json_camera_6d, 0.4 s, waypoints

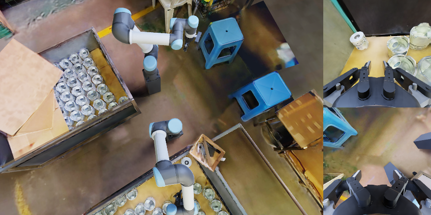R 209 -509 1491, -2 26 96, -37 89 -25, 85. L 178 737 1538, 37 -45 81, 69 72 9, 33. Camera 1809, 0 -25 -97
{"right": {"position": [0.209, -0.509, 1.491], "rotation": [0.928, 0.363, -0.084, -0.372, 0.894, -0.251], "gripper": 0.085}, "left": {"position": [0.178, 0.737, 1.538], "rotation": [0.624, -0.525, -0.579, 0.686, 0.722, 0.085], "gripper": 0.033}}

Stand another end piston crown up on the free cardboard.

{"right": {"position": [0.209, -0.509, 1.491], "rotation": [0.928, 0.363, -0.084, -0.372, 0.894, -0.251], "gripper": 0.085}, "left": {"position": [0.176, 0.789, 1.529], "rotation": [0.406, -0.767, -0.496, 0.835, 0.532, -0.139], "gripper": 0.033}}
